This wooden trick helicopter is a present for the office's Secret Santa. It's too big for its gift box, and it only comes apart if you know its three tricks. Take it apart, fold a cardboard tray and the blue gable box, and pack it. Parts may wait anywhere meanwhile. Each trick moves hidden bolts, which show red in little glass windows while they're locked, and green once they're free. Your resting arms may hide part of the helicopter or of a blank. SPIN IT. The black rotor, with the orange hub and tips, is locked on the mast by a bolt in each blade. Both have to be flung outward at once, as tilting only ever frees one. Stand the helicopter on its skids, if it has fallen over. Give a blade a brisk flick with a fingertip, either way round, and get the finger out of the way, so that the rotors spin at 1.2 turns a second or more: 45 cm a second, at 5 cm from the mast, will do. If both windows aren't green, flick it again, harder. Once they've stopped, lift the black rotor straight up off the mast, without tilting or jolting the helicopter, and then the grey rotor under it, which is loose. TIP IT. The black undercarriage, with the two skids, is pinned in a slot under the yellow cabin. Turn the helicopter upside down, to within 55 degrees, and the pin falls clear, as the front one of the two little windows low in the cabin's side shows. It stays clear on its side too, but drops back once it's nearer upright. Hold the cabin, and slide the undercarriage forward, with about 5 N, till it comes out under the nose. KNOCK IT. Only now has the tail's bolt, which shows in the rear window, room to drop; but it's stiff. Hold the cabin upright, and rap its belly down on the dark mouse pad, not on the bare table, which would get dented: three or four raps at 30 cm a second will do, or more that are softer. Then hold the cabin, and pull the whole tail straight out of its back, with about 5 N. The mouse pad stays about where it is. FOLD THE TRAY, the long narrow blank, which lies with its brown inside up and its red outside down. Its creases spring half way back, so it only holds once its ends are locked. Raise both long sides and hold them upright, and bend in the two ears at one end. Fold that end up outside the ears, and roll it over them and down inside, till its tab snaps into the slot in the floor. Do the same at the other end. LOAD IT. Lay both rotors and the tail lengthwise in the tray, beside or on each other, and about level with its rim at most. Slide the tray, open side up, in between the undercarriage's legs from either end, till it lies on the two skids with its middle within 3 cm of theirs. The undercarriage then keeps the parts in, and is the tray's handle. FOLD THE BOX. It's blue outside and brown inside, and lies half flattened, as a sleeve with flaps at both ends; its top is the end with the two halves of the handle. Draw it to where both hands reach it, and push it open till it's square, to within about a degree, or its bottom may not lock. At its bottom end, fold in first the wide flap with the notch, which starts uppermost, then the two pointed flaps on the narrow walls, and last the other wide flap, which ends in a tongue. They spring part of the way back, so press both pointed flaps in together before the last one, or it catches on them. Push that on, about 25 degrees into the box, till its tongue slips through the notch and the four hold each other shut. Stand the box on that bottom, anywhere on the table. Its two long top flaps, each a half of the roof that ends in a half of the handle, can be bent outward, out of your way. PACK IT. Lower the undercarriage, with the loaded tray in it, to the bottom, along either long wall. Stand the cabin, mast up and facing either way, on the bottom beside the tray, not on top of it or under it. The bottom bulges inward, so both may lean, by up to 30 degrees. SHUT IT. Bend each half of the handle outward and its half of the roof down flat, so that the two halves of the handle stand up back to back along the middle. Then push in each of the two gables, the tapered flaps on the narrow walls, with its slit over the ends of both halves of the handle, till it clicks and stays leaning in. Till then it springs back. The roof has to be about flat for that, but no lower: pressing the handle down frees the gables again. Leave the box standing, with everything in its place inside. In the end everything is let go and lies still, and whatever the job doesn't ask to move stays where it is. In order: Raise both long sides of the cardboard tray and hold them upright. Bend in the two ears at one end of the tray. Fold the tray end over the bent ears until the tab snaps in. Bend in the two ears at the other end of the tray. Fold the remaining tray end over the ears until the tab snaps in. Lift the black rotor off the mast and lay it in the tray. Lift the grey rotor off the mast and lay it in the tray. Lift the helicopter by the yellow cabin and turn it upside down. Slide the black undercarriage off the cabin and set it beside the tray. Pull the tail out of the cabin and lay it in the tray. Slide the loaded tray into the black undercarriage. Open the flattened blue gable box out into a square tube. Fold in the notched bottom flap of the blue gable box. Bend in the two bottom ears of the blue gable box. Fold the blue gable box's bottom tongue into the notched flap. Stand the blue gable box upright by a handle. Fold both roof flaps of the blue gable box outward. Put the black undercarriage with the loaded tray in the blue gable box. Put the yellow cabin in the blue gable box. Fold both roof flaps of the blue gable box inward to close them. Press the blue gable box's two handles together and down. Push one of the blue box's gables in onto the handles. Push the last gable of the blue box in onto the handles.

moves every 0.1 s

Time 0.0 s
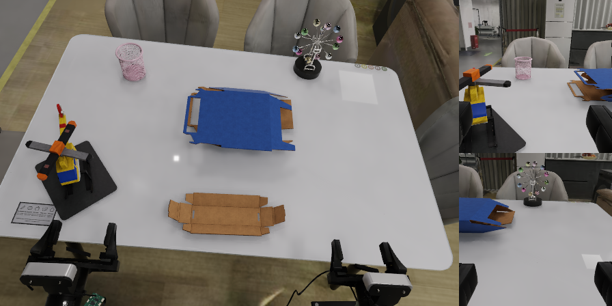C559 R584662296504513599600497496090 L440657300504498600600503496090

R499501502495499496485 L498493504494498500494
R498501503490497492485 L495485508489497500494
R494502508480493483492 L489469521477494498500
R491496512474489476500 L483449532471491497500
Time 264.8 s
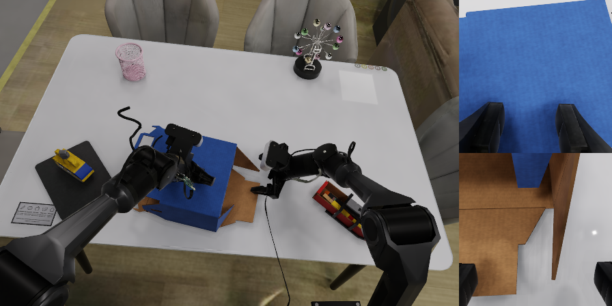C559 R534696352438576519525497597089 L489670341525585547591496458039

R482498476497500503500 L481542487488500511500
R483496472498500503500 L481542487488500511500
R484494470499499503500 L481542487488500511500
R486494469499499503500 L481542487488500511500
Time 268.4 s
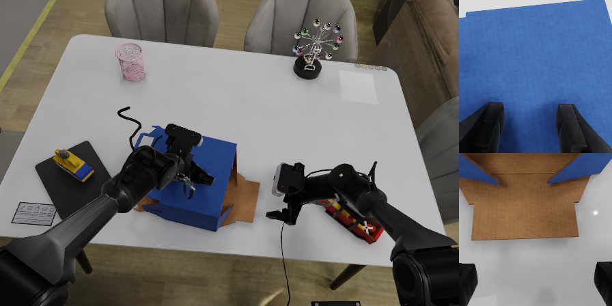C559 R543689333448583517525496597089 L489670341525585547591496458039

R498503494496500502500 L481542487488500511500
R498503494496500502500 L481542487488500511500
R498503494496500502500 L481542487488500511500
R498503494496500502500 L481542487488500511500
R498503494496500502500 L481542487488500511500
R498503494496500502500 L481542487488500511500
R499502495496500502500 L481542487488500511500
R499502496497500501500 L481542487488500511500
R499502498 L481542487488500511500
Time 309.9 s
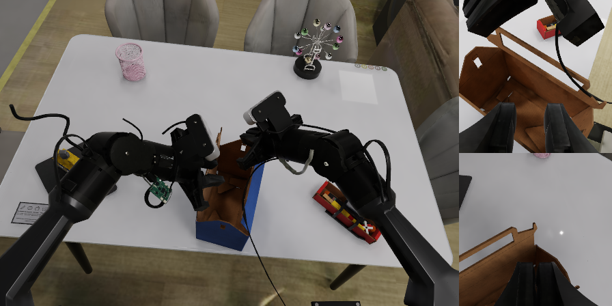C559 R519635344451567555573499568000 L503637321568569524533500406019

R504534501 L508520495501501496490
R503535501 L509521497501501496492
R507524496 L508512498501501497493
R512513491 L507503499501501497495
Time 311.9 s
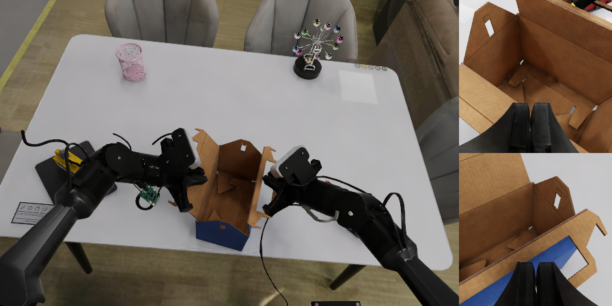C559 R534655330450566556573497568000 L496655328569568526533503406000

R519521495496500501500 L486512500498501497500
R520521494495500501500 L486511499497501497500
R513519494494500501500 L493507495497502497500
R505516494494500501500 L500504493496502497500
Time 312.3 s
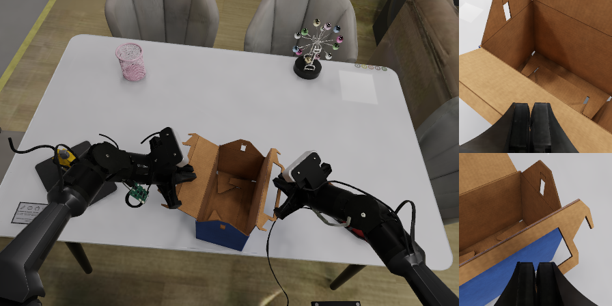C559 R540657330451565558574495568000 L490658330568568529535505406000

R500514493493499501500 L504502492496503497500
R499513493493499501500 L506501491496503496500
R499513494493499501500 L506501491496503496500
R499513493493499501500 L506501491496503496500
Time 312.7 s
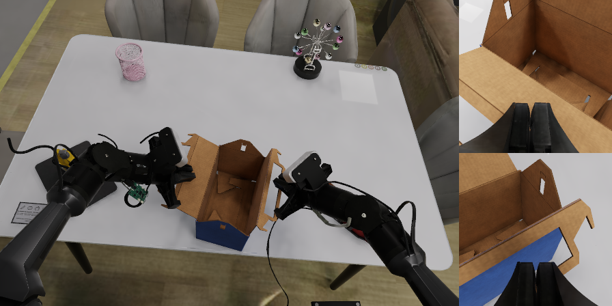C559 R540657330451565558573495568000 L489658331568568529535505406000

R499513493493499501500 L506501491496502496500
R499513493493499501500 L507501491496502496500
R499513493493499501500 L507501491495502496500
R498513494493499501500 L506500491496502496500
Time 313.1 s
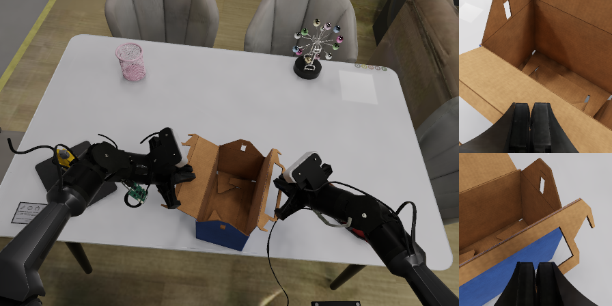C559 R540657330451565558574496568000 L490658331568568529534505406000

R498512494494499501500 L506500491496502496500
R498510496495499501500 L506501491496503496500
R498510497495499500500 L506500491496502496500
R498509497496499500500 L507500491496502496500
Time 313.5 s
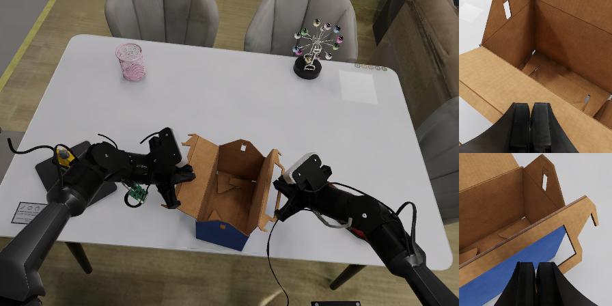C559 R540658329450565557573497568000 L490658331568568529534505406000

R499509497496500500500 L507500491496502496500
R498509497496500500500 L506500491496502496500
R498509497496500500500 L506500491496502496500
R499508497496500500500 L506501491496502496500
R499508498496499500500 L506500491496502496500
R499508498496499500500 L506500491496502496500
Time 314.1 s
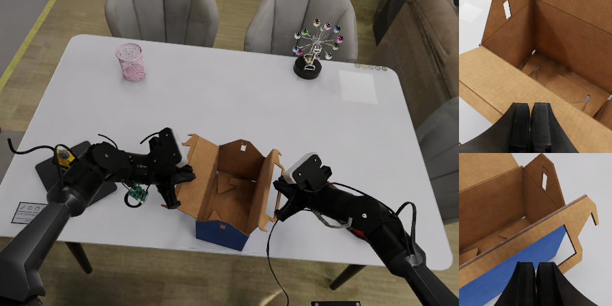C559 R540658329450565557574498568000 L490658331568568529534505406000

R498508497496499500500 L506500491496502496500
R498508497496499500500 L506500491496502496500
R498508498496499500500 L506500491496502496500
R498508498496499500500 L506500492496502497500
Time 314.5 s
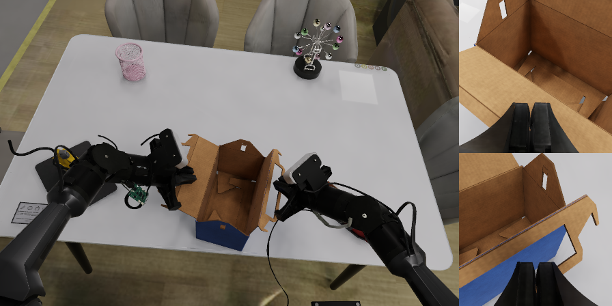C559 R540658329450565557574498568000 L490658330569567527534503406000

R498508498496499500500 L504499495498502498500
R498508497496499500500 L502499497
R498508497496499500500
R499507498497499500500
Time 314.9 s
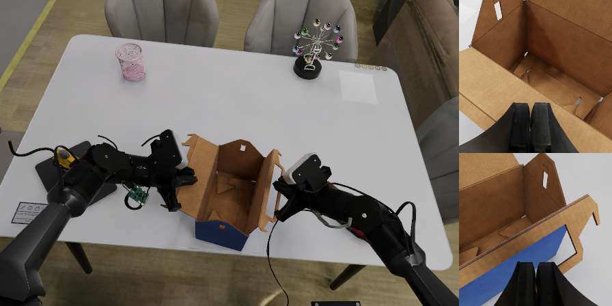C559 R540658329450566556573498568000 L491658329570567525533501406000

R499507498497500500500
R499507498497500500500
R499507498497500500500
R499507498497500500500
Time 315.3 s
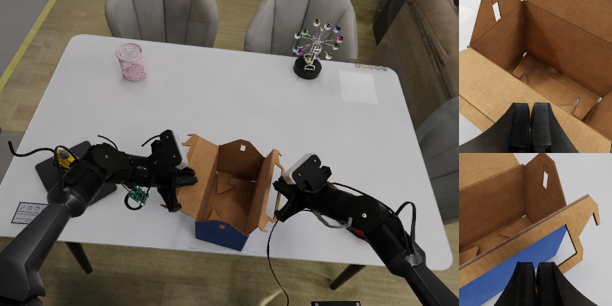C559 R540658329450566556573498568000 L491658328570567525533501406000

R499507498497500500500
R499507498497500500500
R500502498497500500500
R501496497
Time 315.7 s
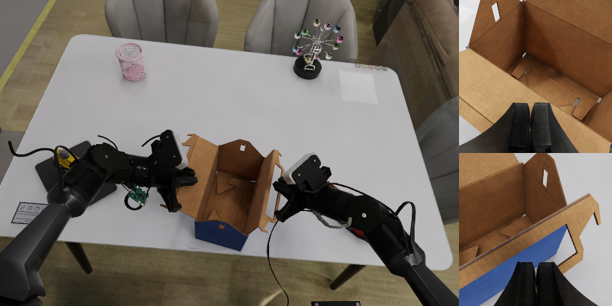C559 R540659328450567555573499568000 L491658328570567525533501405000

R504485496
R506473496
R503464498
R499461500
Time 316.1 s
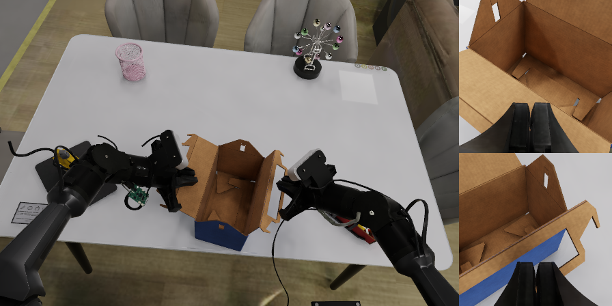C559 R541653327450568553573501568000 L491658328570567525533501405000

R489466503
R481471504
R469481507
R461492510
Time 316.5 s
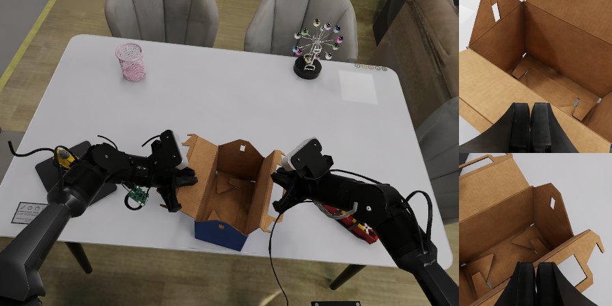C559 R534646328450569552573501568000 L491658328570567525533501405000

R466504511
R474509512503502501500
R486510511505502502500
R493512508505502502500
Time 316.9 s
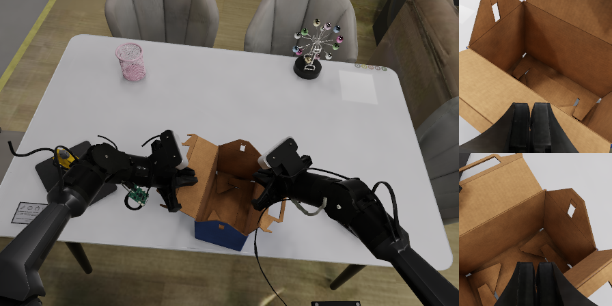C559 R527652330451570551574502568000 L491658328570567525533501405000

R502512505505501501500
R506510503505500501500
R511506503505500501500 L500501501
R515503503505501501500 L499502501
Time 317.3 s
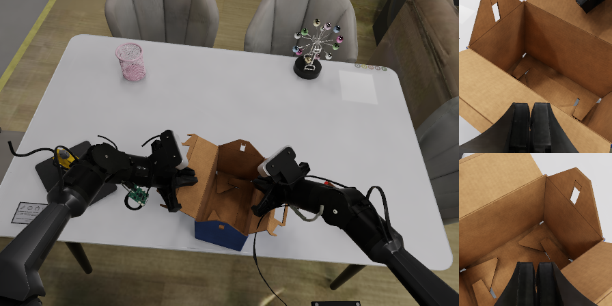C559 R529658329450570551573502568000 L491658328570567525533501405000

R517500502505501501500 L499502501
R517499502505501501500 L499503501
R518499502505501501500 L499504500
R518499501505501501500 L498504500
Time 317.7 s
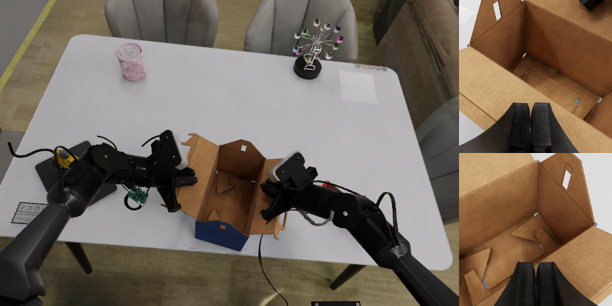C559 R534661328450570551573502568000 L491658328571566525532501405000

R518500501505501501500 L498503501
R518501500504501501500 L498503501
R513499501504501500500 L499503501
R507497502503501500500 L499502501
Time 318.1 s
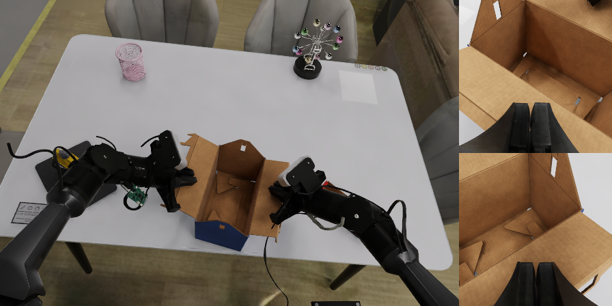C559 R538662327450569553574502568000 L490659328571566525532501405000

R503495502 L500502501
R502495502 L500502500
R502495502
R502495502 L499502501
R502495502 L499502501
R502495502
R502496502
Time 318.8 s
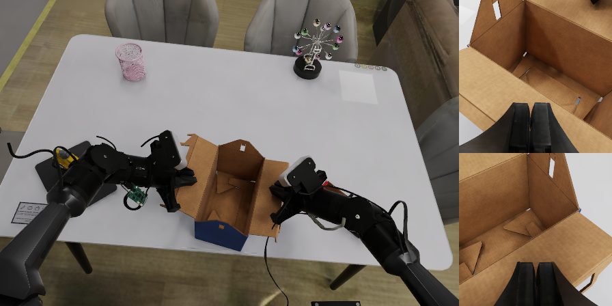C559 R538662328450568553574501568000 L490659328571566525532501405000

R501497501
hold
hold
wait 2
R504490499500500500540 L496492500500500501540
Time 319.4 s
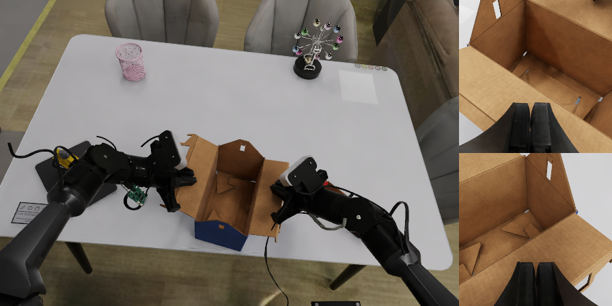C559 R539661328450568554574500567000 L490659329571566525532501405000

R507481498500500499540 L493484501499500501540
R515464497497501498540 L483467503501498503540
R521449496495502498540 L474453505503496505540
R532465499488512497540 L461465515502491507540
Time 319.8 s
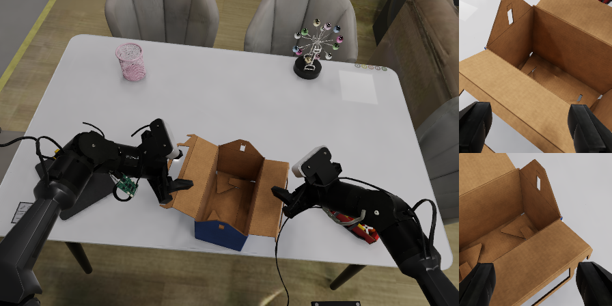C559 R543652327452569554575501566061 L486652330569568525534501406059

R538488501483522497524 L452484525501487508530
R546510503478533497507 L441506533498484508514
R551519505477539497500 L434518539497482508500
R555525506479543496500 L429524537495482508500
